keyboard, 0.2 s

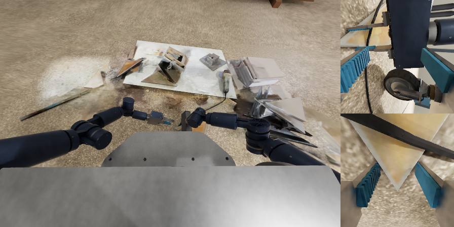R 83 861 287, -31 95 0, -1 0 -100, 43. L 9 738 288, 94 34 -8, 33 -94 -9, 62. Base. Camera 879, 1 90 44, 100 -1 0

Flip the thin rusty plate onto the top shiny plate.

R> d1 r4 s2 j1 x43 L> x1
